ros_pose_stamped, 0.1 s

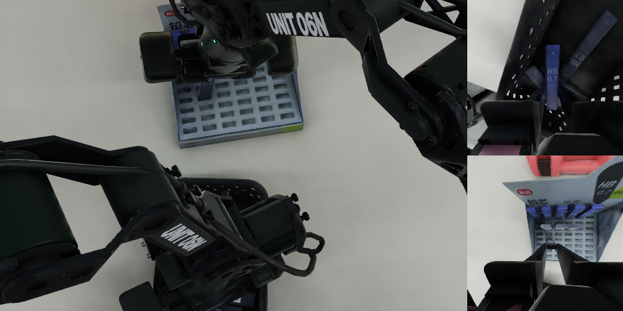R 427 1 116, 32 16 -94, 15 -98 -11, 17. L 142 14 31, -4 5 -100, 43 -90 -6, 18. Camera -13 -13 838, 40 -2 -92, -2 -100 1
right_pose: {position: {x: 0.4266, y: 0.0008, z: 0.1162}, orientation: {x: -0.981, y: -0.066, z: -0.166, w: 0.069}}
right_gripper: {position: 0.0174}
left_pose: {position: {x: 0.1418, y: 0.0143, z: 0.0311}, orientation: {x: -0.974, y: -0.223, z: 0.012, w: 0.030}}
left_gripper: {position: 0.0176}

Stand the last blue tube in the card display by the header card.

right_pose: {position: {x: 0.4276, y: 0.0067, z: 0.1142}, orientation: {x: -0.983, y: -0.068, z: -0.163, w: 0.048}}
right_gripper: {position: 0.0000}
left_pose: {position: {x: 0.1418, y: 0.0144, z: 0.0373}, orientation: {x: -0.974, y: -0.223, z: 0.012, w: 0.029}}
left_gripper: {position: 0.0000}
